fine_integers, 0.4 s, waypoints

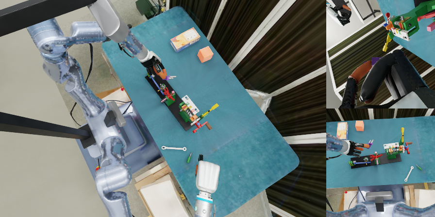R 301 -359 302, -17 55 -82, 64 70 33, 15, tips -34 96 110, -57 110 137, -43 77 79, -57 76 66, -73 78 56. L 369 62 325, 36 -90 -24, 41 38 -83, 31, tips 14 93 121, 35 125 142, 30 83 80, 44 81 69, 59 84 56. Camera 197 -224 1051, 12 20 -97, 87 -50 0
30080,-35932,30197,-8592,-25559,-6887,1468,-3391,9616,10978,-5737,11023,13728,-4263,7705,7872,-5692,7618,6614,-7256,7810,5641,36895,6163,32474,1794,21026,-14770,3051,1380,9284,12087,3482,12504,14166,2997,8345,7975,4444,8142,6928,5855,8427,5629

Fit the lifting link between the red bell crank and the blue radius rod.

30076,-35946,30203,-8592,-25564,-6884,1971,-3384,9621,10965,-5730,10982,13712,-4263,7705,7872,-5692,7618,6614,-7255,7810,5640,34992,2056,34216,401,20726,-15820,0,1384,9275,12099,3482,12502,14165,2997,8345,7974,4441,8143,6923,5854,8427,5628
